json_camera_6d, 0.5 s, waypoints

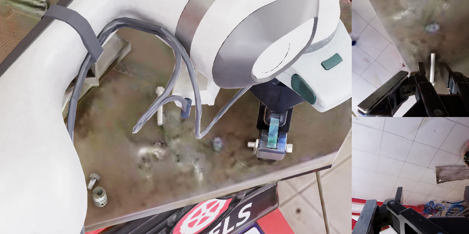R 592 513 755, 25 17 95, -85 -43 30, 88. L 106 28 961, -1 58 81, 15 -80 58, 29. Camera 810, 1 -59 -81
{"right": {"position": [0.592, 0.513, 0.755], "rotation": [-0.462, 0.886, -0.039, -0.852, -0.431, 0.299], "gripper": 0.088}, "left": {"position": [0.106, 0.028, 0.961], "rotation": [-0.989, -0.122, 0.079, 0.145, -0.803, 0.578], "gripper": 0.029}}

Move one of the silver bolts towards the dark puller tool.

{"right": {"position": [0.592, 0.513, 0.755], "rotation": [-0.462, 0.886, -0.039, -0.852, -0.431, 0.299], "gripper": 0.088}, "left": {"position": [0.107, 0.028, 0.962], "rotation": [-0.988, -0.124, 0.090, 0.153, -0.800, 0.581], "gripper": 0.000}}
